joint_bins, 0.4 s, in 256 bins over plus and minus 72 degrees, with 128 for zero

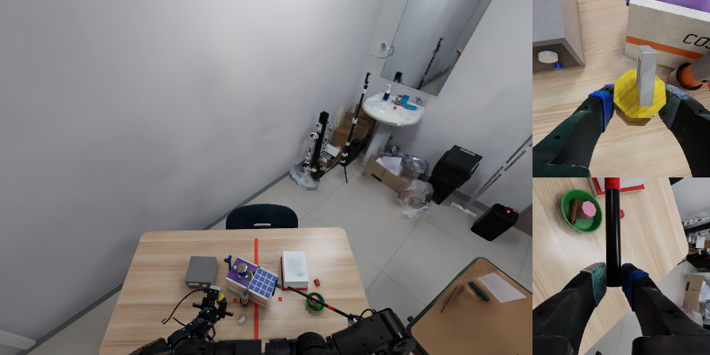R joints -47 108 -56 84 59 -37 69, 154 -371 200, 73 34 -59, 68 -35 64, 11. L joints -3 -60 53 114 -55 33 11, 258 151 139, 71 -20 -67, -25 -97 2, 34. Camera -86 -20 1222, 70 -3 -71, -3 -100 2

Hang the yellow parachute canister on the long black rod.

133 128 128 134 121 126 119 0 84 154 135 123 131 120 180 0
